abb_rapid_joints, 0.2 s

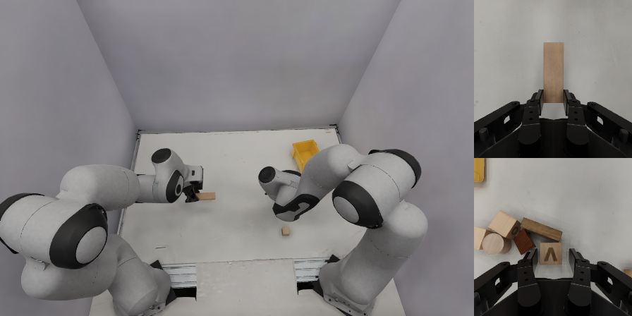R joints -8 12 -8 -150 -35 147 102, 337 -205 31, 5 -37 -93, -99 -14 1, 45. L joints 10 -14 27 -164 -14 156 36, 344 204 131, 2 -23 -97, -100 0 -2, 28. Camera -151 49 1168, 55 -2 -84, -3 -100 1
T_ROB_R: MoveAbsJ [-8.1,11.8,-8.5,-150.4,-35.1,147.0,101.8], vmax, fine, tool0;
T_ROB_R: g_MoveTo 44.7;
T_ROB_L: MoveAbsJ [10.4,-14.1,26.5,-163.6,-13.8,156.1,36.2], vmax, fine, tool0;
T_ROB_L: g_MoveTo 28.3;

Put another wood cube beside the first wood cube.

T_ROB_R: MoveAbsJ [-7.9,12.4,-9.0,-150.3,-35.7,147.8,102.2], vmax, fine, tool0;
T_ROB_R: g_MoveTo 44.8;
T_ROB_L: g_MoveTo 0.1;
